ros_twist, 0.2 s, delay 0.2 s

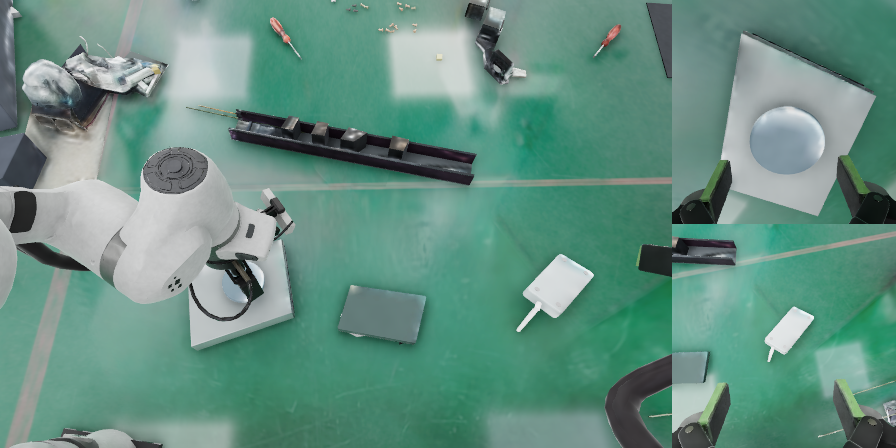R 347 -397 393, 46 -2 -89, -1 -100 2, 90. L 354 172 102, 0 0 -100, -71 -71 0, 91. Camera 120 -39 851, 43 6 -90, 15 -99 0

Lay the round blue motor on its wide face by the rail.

right_twist: {linear: {x: 0.000, y: 0.000, z: 0.000}, angular: {x: 0.00, y: 0.00, z: 0.00}}
right_gripper: {position: 0.090}
left_twist: {linear: {x: -0.001, y: 0.000, z: -0.048}, angular: {x: 0.00, y: 0.00, z: 0.00}}
left_gripper: {position: 0.091}
